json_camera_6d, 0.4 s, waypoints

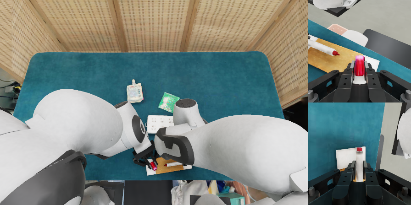R 136 261 774, 9 79 60, 11 59 -80, 13. L -7 280 778, 37 82 43, -85 48 -19, 16. Camera 854, 0 -37 -93
{"right": {"position": [0.136, 0.261, 0.774], "rotation": [0.990, -0.139, 0.032, 0.109, 0.590, -0.800], "gripper": 0.013}, "left": {"position": [-0.007, 0.280, 0.778], "rotation": [0.367, 0.298, -0.881, -0.854, 0.484, -0.192], "gripper": 0.016}}

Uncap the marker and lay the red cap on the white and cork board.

{"right": {"position": [0.132, 0.260, 0.781], "rotation": [0.990, -0.136, 0.040, 0.113, 0.583, -0.805], "gripper": 0.000}, "left": {"position": [-0.005, 0.281, 0.778], "rotation": [0.358, 0.298, -0.885, -0.860, 0.474, -0.188], "gripper": 0.000}}
